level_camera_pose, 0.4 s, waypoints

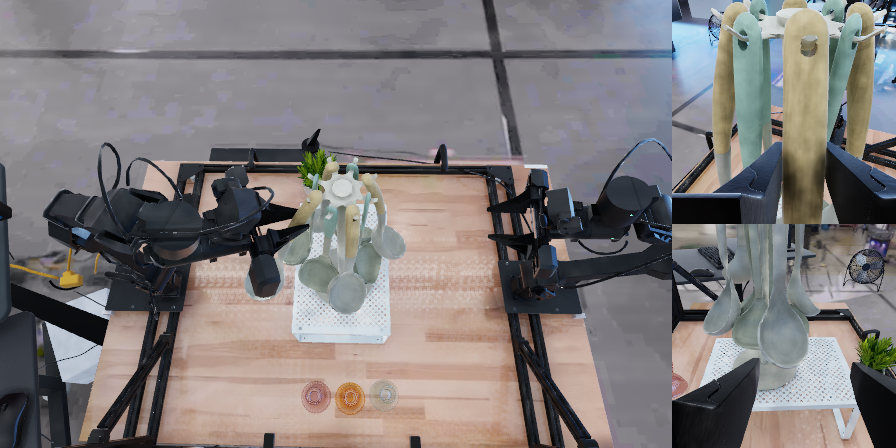R 272 652 300, -96 25 12, 12 -1 99, 49. L -63 538 252, 89 30 33, 35 0 -94, 21. Camera 1034, -1 91 42, 100 1 0
R568663325404525512512499599049 L484635313589530533535500406021

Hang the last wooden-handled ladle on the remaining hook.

R568663325404525512512499599050 L484634313589530533535500406034
